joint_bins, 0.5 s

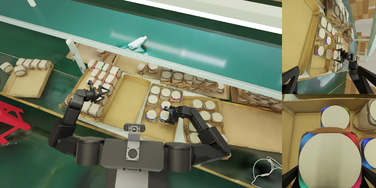R joints -23 51 35 -99 -56 50 58, 344 -210 151, 10 54 -83, 98 -20 -2, 84. L joints 23 -47 -3 119 112 49 -65, 395 228 347, 38 -79 -48, 5 -50 86, 99. Camera -130 -40 1279, 50 3 -86, 6 -100 0

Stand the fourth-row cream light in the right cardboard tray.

140 117 126 150 168 142 97 109 128 128 128 128 128 128 128 255
